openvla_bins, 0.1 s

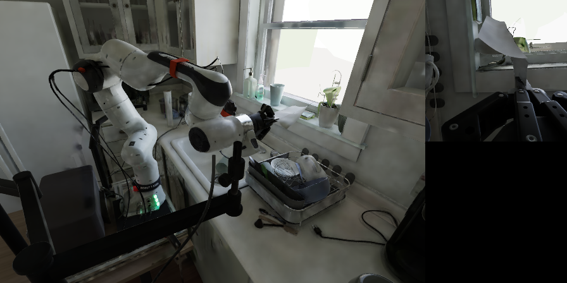R 221 -80 741, 75 -22 62, 13 -87 -47, 2. Camera 699, 0 -88 -48

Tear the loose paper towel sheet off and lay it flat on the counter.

121 151 105 128 149 132 0
